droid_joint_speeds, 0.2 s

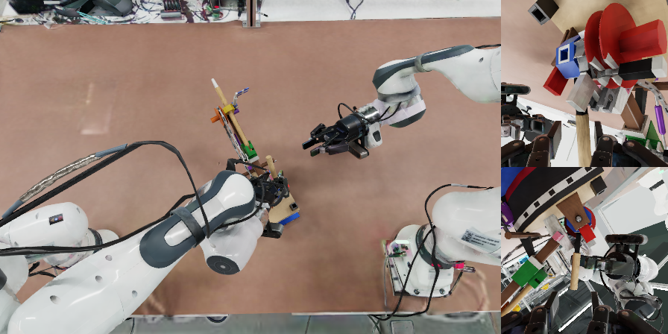R joints -30 21 46 -144 73 99 54, 267 -159 228, -46 89 1, -77 -40 50, 37. L joints 20 -39 -99 -137 56 167 38, 191 -48 215, 73 -38 -56, 19 91 -36, 37. Camera -85 18 1042, 34 0 -94, -1 -100 -1

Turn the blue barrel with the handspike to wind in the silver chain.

[0.01, -0.03, 0.02, -0.02, 0.05, 0.01, 0.03, 0.57, -0.04, 0.02, 0.03, -0.02, -0.01, -0.02, 0.02, 0.57]
